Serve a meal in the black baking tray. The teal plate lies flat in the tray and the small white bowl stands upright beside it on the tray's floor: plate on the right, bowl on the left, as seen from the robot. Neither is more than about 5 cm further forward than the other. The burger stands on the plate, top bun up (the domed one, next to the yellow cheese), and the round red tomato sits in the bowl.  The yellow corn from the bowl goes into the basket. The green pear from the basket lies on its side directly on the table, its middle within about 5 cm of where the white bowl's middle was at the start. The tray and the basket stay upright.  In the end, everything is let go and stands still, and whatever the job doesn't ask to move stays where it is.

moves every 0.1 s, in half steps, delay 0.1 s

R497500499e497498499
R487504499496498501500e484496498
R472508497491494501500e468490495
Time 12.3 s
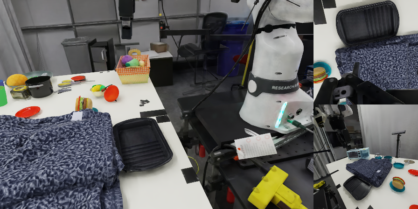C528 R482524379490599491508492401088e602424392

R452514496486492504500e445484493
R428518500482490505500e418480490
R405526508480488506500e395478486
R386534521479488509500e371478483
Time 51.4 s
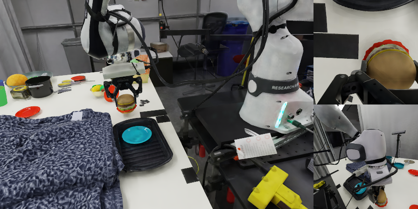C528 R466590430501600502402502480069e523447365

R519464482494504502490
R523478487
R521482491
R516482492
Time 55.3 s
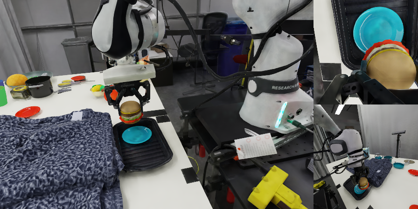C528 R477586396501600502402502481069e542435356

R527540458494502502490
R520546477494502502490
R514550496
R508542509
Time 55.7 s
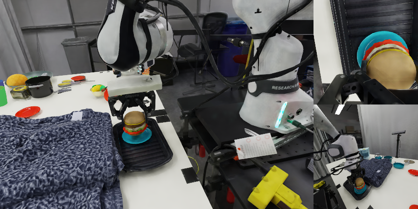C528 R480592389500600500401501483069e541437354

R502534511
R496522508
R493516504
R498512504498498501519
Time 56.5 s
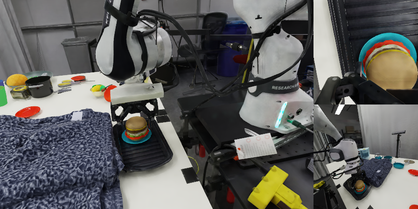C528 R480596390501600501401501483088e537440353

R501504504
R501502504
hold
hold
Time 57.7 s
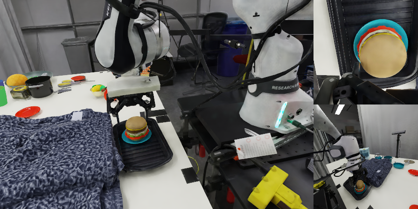C528 R475586395498600506402499480088e544435355

R541382461487504494460e637422572
R548428461484504491460e597448555
R545464467489504491468e562470535
R537488476493504490477
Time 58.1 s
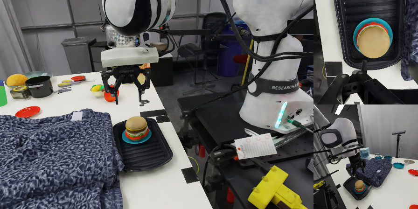C528 R476572393496600502402497481062e557427361

R530500484496504491487
R527504489497504492500
R522504493497504492500
R522504493497502492500
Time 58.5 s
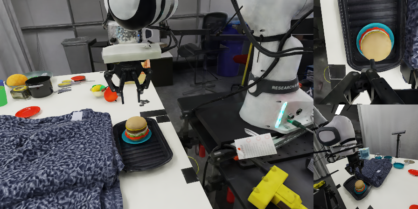C528 R478570391498600501402498481044e561426362

R516504492498502494500
R509502492
R504502495
hold
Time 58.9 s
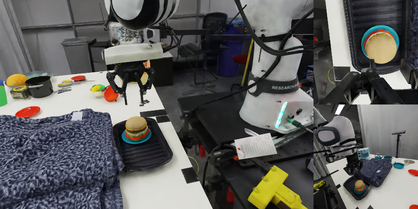C528 R480571391500600500402500482044e561425363

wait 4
R492496506e498502497
R474484515502506503500e496504491
R447468533506512508500e489508481
R414446555508520512500e483514468
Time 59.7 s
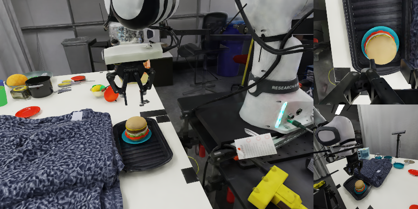C528 R479570391499600500401499484044e560426363

R384426578513526516500e471524452
R364412596516532516500e457534440
R354404609518536517500e441546429
R351402619520538516500e423558424
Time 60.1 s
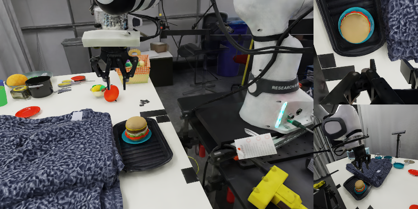C528 R461558404490599506400490499044e556428361

R353408625522542512500e404572425
R358424629523542509500e385586432
R364448632522544504500e366600447
R375478634519544499500e351612467
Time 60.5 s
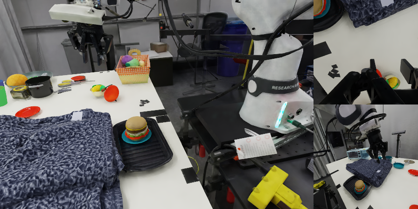C528 R441543424485597517403481518044e544435356

R386514636516542494500e339626492
R400550639511542491500e335636519
R413584640506540487500e335644545
R431616638501538483500e343650571
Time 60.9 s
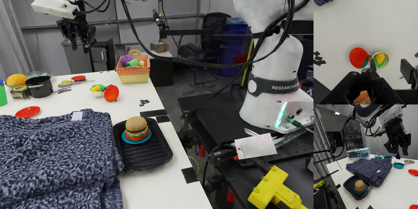C528 R429541443489596525409480536044e528446357

R446642632495536482500e359650594
R462658624491536482500e378648608
R478666611486534483500e399642618
R490664596483530485500e419632619
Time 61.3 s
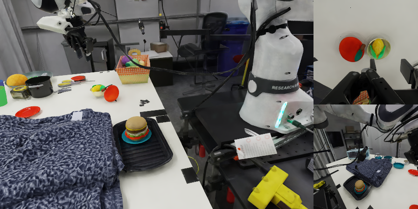C528 R424558466503597524418488555044e509464371

R496656577482526488500e440618615
R498640559482522491500e457602601
R498618537481518493500e470584585
R494592516483512497500e481566561
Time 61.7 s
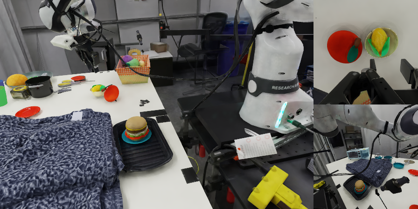C528 R427574479511598518425496566044e502476384

R489566498487506499500e488546539
R486550486490502499500
R487542477490500499500
R490540478490500499500
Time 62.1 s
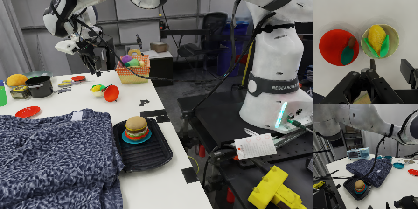C528 R427578482512598517427497568044e500480388

R495542482490500499500
R497542485490502499500
R498538489493500500500
R498528497
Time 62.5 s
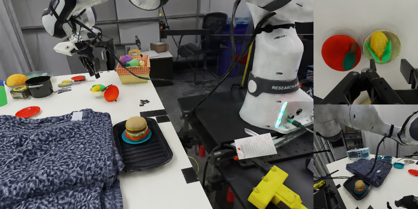C528 R426581479512598513427500568044e500481389

R497514499
hold
R497494499
R499492498
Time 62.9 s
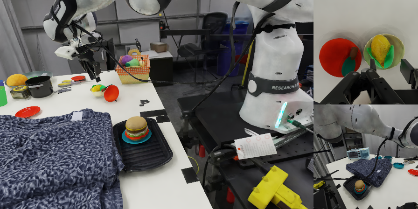C528 R426583479512598513427500568044e500483390

R501494497
R503494498
R505496497
R505496497
R505496497
R505496497
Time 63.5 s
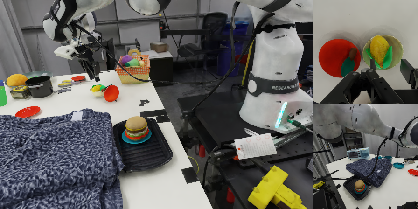C528 R425583479512598513426500568044e500483390

R503496498
R503496498
R506498498
R506500498
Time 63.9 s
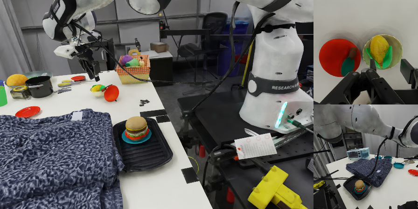C528 R425583479512598513426500568044e500483390

R504500499
hold
hold
hold
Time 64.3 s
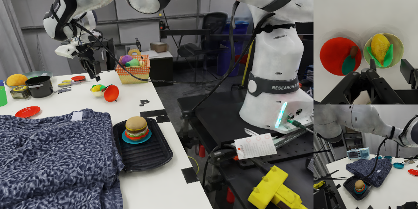C528 R426583480512598512427500568044e500483390

hold
hold
hold
hold
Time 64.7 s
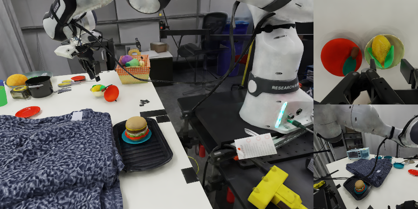C528 R426583479512598512426501568044e500482390

hold
R501506502500492500500
R501514502500482500500
R503524501500470500500
R503532501501464502500
R500538500501470502500
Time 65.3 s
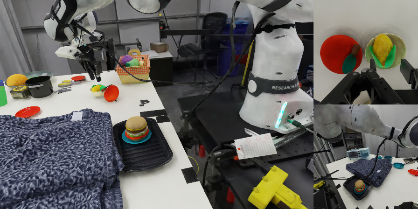C528 R427585479512598513419502559044e500483389

R500540500502478503500
R498540504501486504500
R497540507502492503500
R497542509
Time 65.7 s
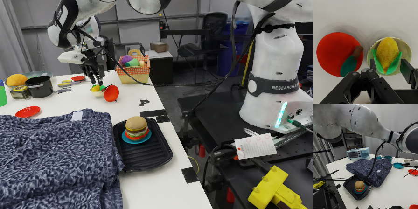C528 R428589478510599514414502552044e500483388

R494544513
R494544516
R493544519
R494538521
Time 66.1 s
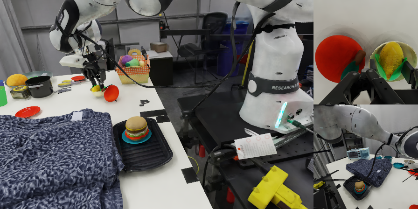C528 R428593478510599514414502551044e499484388

R492534520
R491526518
R488522518
R487518516
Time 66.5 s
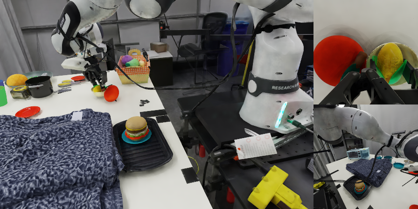C528 R429595479511598514414502552044e499486389

R487518516
R487518516
R487518516
R487516513
R489512512
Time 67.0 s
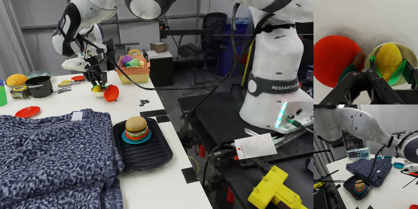C528 R429597480510598515414501551044e499487389

R490506507500498500460
R492502503500500500460
R497498499500500500460
R501496497498500501465
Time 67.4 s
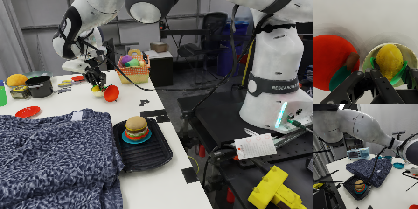C528 R427598481509598515414500550033e499488391

R502498496499500498466
R502498496499500498467
R503498498499500498467
R505498497
R505498497
R505498497
R505498497
R505476497
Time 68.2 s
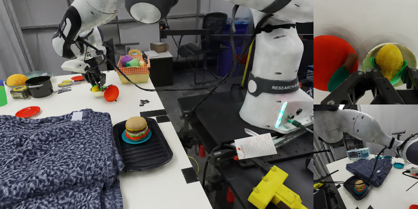C528 R427598481509598515414500550033e499488391

R503456498
R503420498
R502388496
R504386492
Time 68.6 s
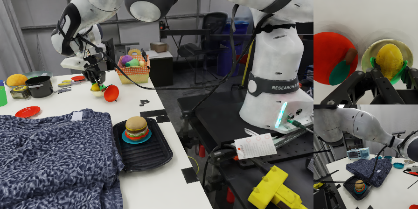C528 R426592482509598515414500551033e499486391

R509398489
R514434488
R519466489
R522486490
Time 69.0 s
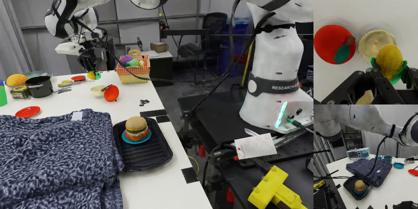C528 R425579481508599514414499551033e500480390

R522496493
R519494492
R514492493
R508490494
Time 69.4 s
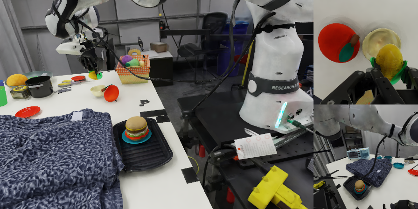C528 R427580481510598514414501550033e501479389

R503490498
R501494502
R498498504
R496500505
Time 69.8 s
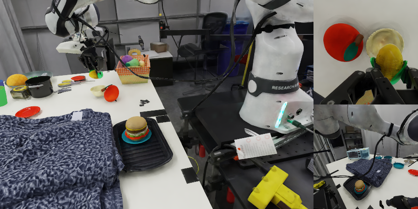C528 R428578480510598514414501551033e501478388

R496502505
R496504505
R496504505
R496504505
R496504505
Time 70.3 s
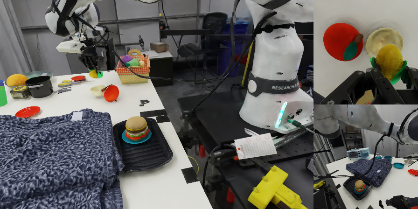C528 R428578480510598514414501551033e501477388

R497504502
R497504502
R509482513498496501490
R518458524496494501490
R538446542489488502490
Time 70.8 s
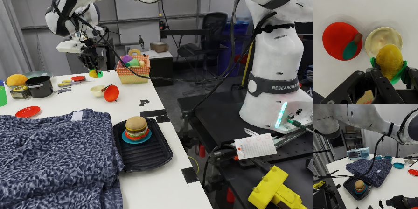C528 R428577482509598515413501549033e502476389

R553440551484486501490
R567442554479482502490
R555454535481486501490
R556468530479486502490
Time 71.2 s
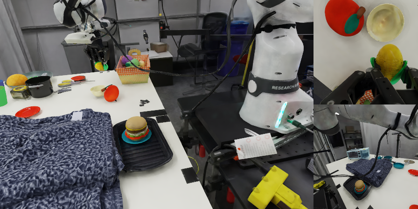C528 R436570492507599512409502542033e503473394

R556480530477484501490
R562488535477480501490
R550492524479484502490
R552492530478484503490
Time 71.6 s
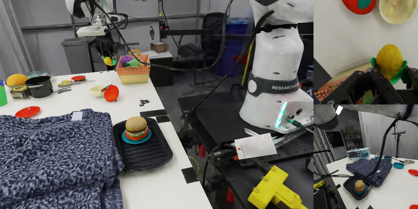C528 R444569500507600506406504534033e506470401

R550490532477482506490
R556490540476478507490
R540488531479484504490
R541488535478484507490
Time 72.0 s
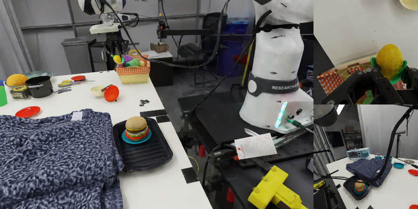C528 R454569508506600499403506525033e508468408

R540488538478482507490
R544490545477480508490
R535490534480484506490
R536490539481484508490
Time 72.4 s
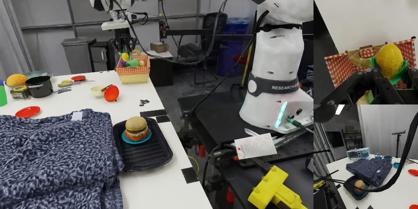C528 R462569515504600492401505516033e511468417

R533492538481484508490
R531494535481484508490
R528496534483484507490
R522500529486488504490
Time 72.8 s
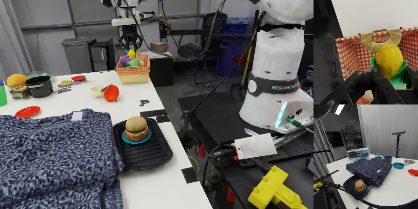C528 R469567522501599486400502508033e515469424

R516502523487490502490
R508506516488490501490
R506508513490492499490
R505508511493492500490
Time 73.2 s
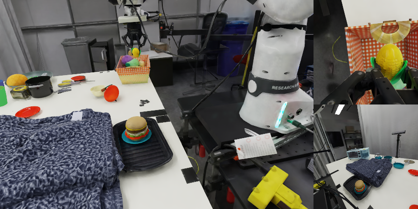C528 R472567526500599483400501503033e518470430

R507508510493494500490
R506506508490494499490
R506506508490494499490
R504506507491496501490
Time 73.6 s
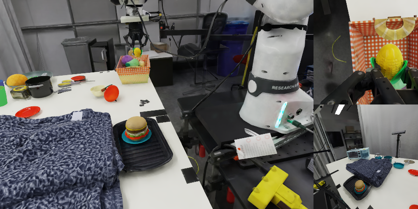C528 R474567528500598481400500501033e519472432

R501506504493498500490
R497506499494498499490
R494506494494498499490
R493506493494498499490
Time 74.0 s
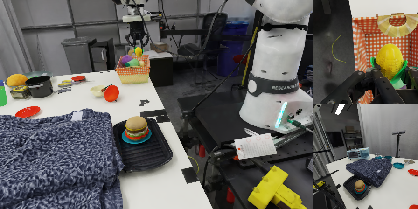C528 R475567529500598481400500500033e520473434

R493508493494500499490
R495506496
R496506501
R497502502
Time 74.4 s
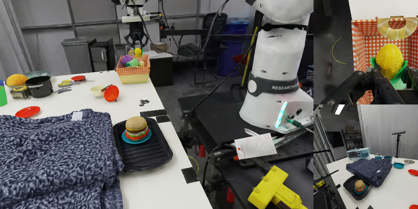C528 R474568528501598479400500499033e519474434

hold
hold
hold
hold
